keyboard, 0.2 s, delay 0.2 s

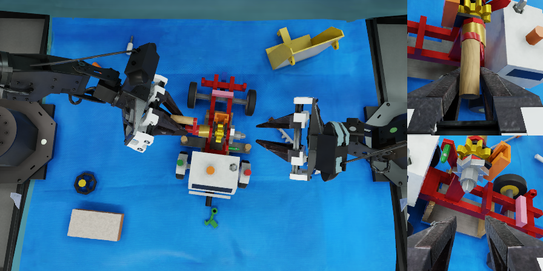R 121 533 127, -90 40 17, -1 -40 91, 26. L -34 525 140, 84 47 -28, -9 -37 -92, 13. Camera 657, 1 97 23, 100 -1 0

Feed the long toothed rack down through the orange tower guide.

R> d4 f4 w5 k7 e2 l3 L> x13
